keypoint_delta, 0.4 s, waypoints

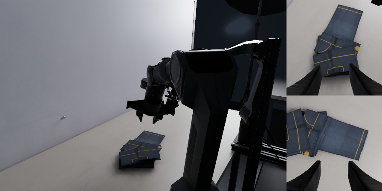R 103 337 870, -47 88 5, 13 2 99, 40. L 16 312 713, -13 81 57, 99 17 -1, 40. Camera 513, 0 30 95, 100 0 0

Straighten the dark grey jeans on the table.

R436564574574526505602526487 L468516539493533435502511488
